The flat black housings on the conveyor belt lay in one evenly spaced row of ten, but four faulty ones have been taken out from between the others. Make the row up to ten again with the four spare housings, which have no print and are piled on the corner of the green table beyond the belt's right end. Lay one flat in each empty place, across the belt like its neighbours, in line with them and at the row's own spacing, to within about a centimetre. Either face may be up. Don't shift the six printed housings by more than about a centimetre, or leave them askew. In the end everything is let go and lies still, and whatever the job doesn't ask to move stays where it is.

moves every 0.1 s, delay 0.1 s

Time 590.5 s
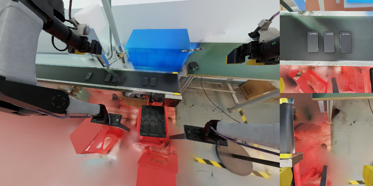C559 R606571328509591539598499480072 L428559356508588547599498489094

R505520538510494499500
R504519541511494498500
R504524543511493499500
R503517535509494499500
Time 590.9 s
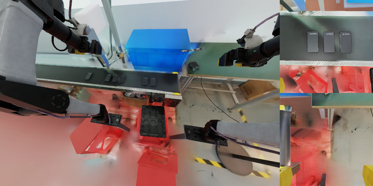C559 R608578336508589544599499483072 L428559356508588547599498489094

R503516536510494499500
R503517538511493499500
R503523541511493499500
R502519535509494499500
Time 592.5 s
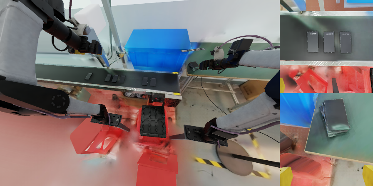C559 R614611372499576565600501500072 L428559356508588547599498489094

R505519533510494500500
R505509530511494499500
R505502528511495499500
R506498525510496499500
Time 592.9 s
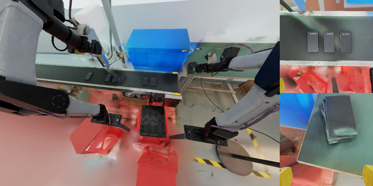C559 R614622379495574568600502505072 L428559356508588547599498489094

R507498521508497499500
R507499517506498499500
R507500514505498499500
R506501512504498500500
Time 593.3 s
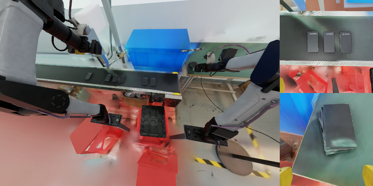C559 R615624383495570571600501506072 L428559356508588547599498489094

R506502512504498500500
R506502512504499500500
R505501510503499500500
R504498509503499500500
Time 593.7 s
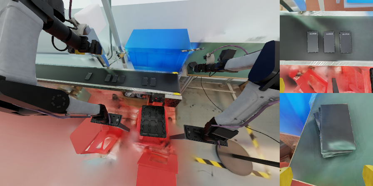C559 R616626385494570571600501507072 L428559356508588547599498489094

R503496508503499500500
R503496507503499500500
R503497506503499500500
R503497506503499500500
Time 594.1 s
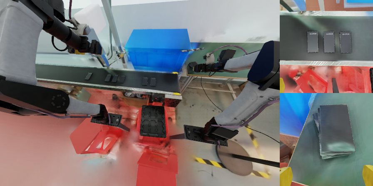C559 R616626385494570572600501507072 L428559356508588547599498489094

R503497506503499500500
R503498506
R502498505
R502498505
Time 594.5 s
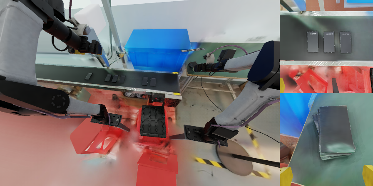C559 R617625386495569572600501507072 L428559356508588547599498489094

R502498505
R502498505
R502498505
R502498505
R502498505
R502498503
R501499502
hold
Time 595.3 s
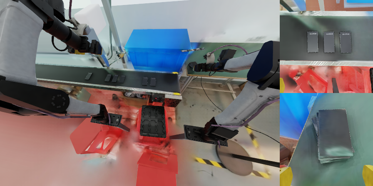C559 R617625387494568573600501507072 L428559356508588547599498489094

hold
hold
R500502515
R499504528500499500500
R498505530
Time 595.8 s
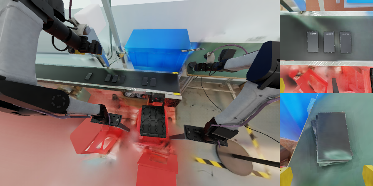C559 R619624391494566575600500507072 L428559356508588547599498489094

R496510525497499501500
R492512519496498501500
R492513518496499501500
R492511509496499501500
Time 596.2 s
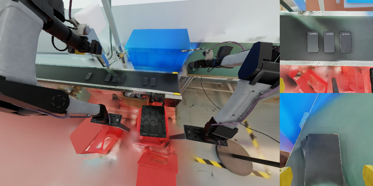C559 R620626400493565576600499509072 L428559356508588547599498489094

R494512506496500501500
R495511505496500501500
R496511507497501501500
R495513503496501501500
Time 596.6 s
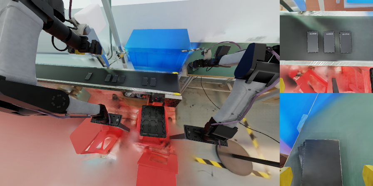C559 R620628403493566575600500510072 L428559356508588547599498489094

R494514500496501501500
R493512499497501501500
R494512499
R494512499
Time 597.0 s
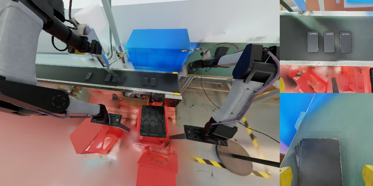C559 R620630403492566574600500510072 L428559356508588547599498489094

R494511500
R494510499
R494508499
R493507499
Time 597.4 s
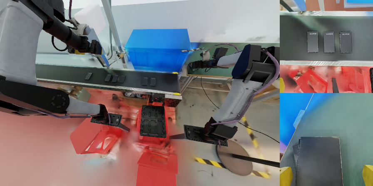C559 R620631403492566574600500510072 L428559356508588547599498489094

R494507498
R494507498
R494507498
R493507498
R493507498
R493507498
R493507498
R494507498
R495507498
R497507497
R499507496
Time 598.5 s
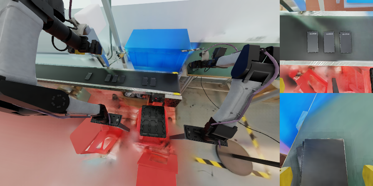C559 R619631404492566574600500510072 L428559356508588547599498489094

R499507496
R499507496
R499506497
R499506497
R499505497
R499505497
R499505497
R499504498
R499504498
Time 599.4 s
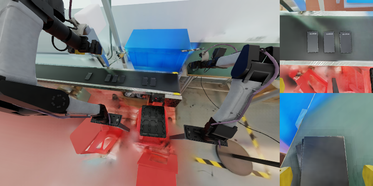C559 R619632403493567574600501509072 L428559356508588547599498489094

R499504498
R499504498
R499504498
R499506498
R499505498499500500467
R499504499499500500467
R499502500499500500482
R500501500499500500491
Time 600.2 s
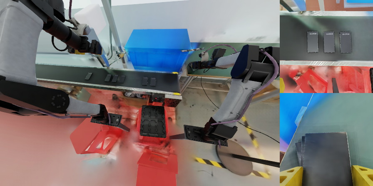C559 R618633403493568573600501509048 L428559356508588547599498489094

R500501500499500500491
R500501500499500500491
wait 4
R500492501501500499490
R501483503503500499490
R502470494503500499490
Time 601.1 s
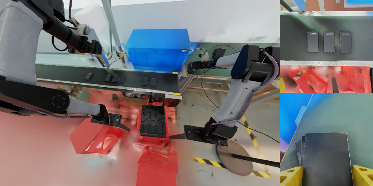C559 R618633403493568573600501509048 L428559356508588547599498489094

R502459486503501499490
R490449472503504499490
R480440463504507498490
R471445467505509498490
R465456476506509498490
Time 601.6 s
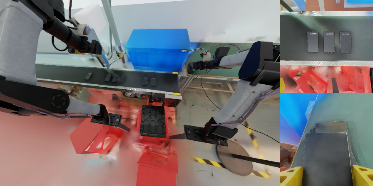C559 R613623392496570571600501504048 L428559356508588547599498489094

R465470480505510499490
R479480486505509499490
R482480487505510499490
R480475488507511499490
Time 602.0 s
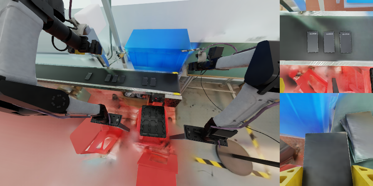C559 R601622385500572570600501499048 L428559356508588547599498489094

R473473485508511499490
R477472490509508499490
R478473491509509499490
R479476489508511499490
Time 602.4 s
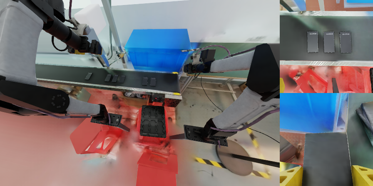C559 R591621380504572569600499495048 L428559356508588547599498489094

R474478484507512499490
R479477488508509500490
R480477488508510500490
R480478486508512500490
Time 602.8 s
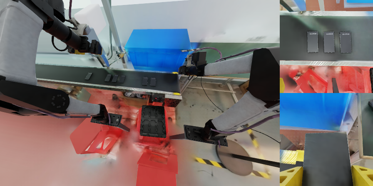C559 R580621375509572569599498489048 L428559356508588547599498489094

R474479483507513500490
R478480487507510500490
R481482486506511501490
R482484482505513501490
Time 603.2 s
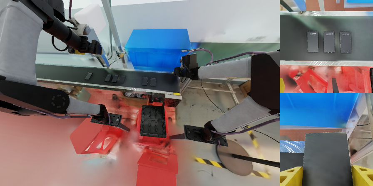C559 R569619371514570570598497483048 L428559356508588547599498489094

R477485478504514500490
R481485482504511501490
R483486482504512501490
R483484483505513501490
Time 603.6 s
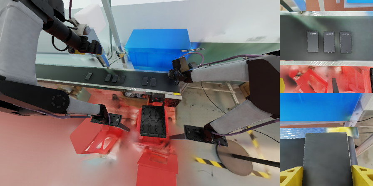C559 R559620364519571568597496476048 L428559356508588547599498489094

R477483482506514501490
R480482488506511501490
R483487489506512501490
R485495487504513500490
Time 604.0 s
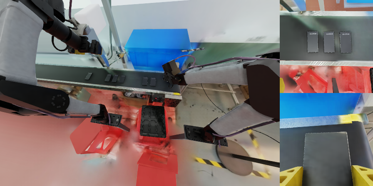C559 R550618359523570568596497471048 L428559356508588547599498489094

R484500486503513499490
R483505486503510499490
R491505490503509500490
R498505493504508500490
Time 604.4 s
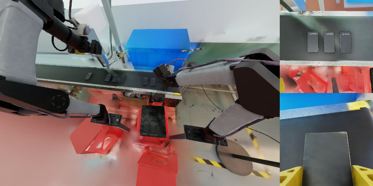C559 R542621355527570566593497465048 L428559356508588547599498489094

R499502496504507500490
R500497499504505500490
R502497501504504499490
R504497502504504499490
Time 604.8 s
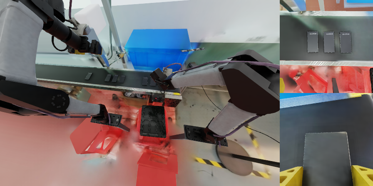C559 R540625352530570565592497461048 L428559356508588547599498489094

R503499503504503499490
R502500503504503499490
R502500503505502500490
R502500502505502500490
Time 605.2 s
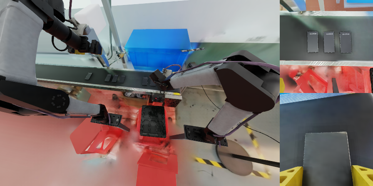C559 R540628352531570564592496460048 L428559356508588547599498489094

R503497502505502500490
R505497501504502499490
R506497500503503499490
R506496500503503498490
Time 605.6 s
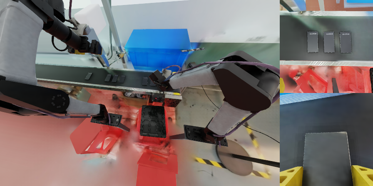C559 R539628353530569566592498460048 L428559356508588547599498489094

R507496499503502498490
R506496500503502498490
R506495500503502498490
R506495499503502498490
R506495500503502498490
R506495500503502498490
R506495500503502498490
R506495500503502498490
R506495500502502498490
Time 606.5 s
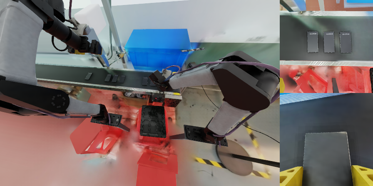C559 R539628353530569566592498460048 L428559356508588547599498489094

R506496499502502499490
R504497499
R504497499
R503496500
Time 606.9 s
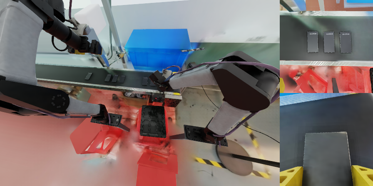C559 R540628353532568566591497459048 L428559356508588547599498489094

R503496500
R502496500
R503496500
R503496500
R502496500
R502496500
R502496500
R503496500
R501500497
R498504494501502500490
R498508494
R499511496
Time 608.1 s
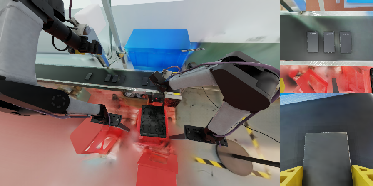C559 R540628352532568566591498458048 L428559356508588547599498489094

R502514498
R503513500
R502508500501501500514
R502504501501501500508
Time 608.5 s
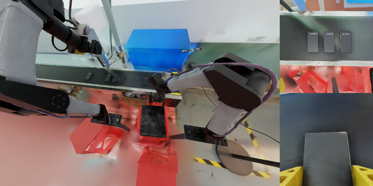C559 R539632351533568566591497458049 L428559356508588547599498489094

R502501501501501500505
R502501500
R502501500
R502502500
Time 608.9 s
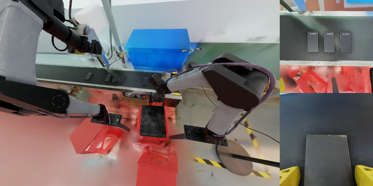C559 R539632351532567566591498458056 L428559356508588547599498489094

R502502500
R502501500 L508504498500500500478
R502500500 L516509497500501500478
R501489501502501502500 L527516495500501500488
R499478503505501504500 L532517493502500500500
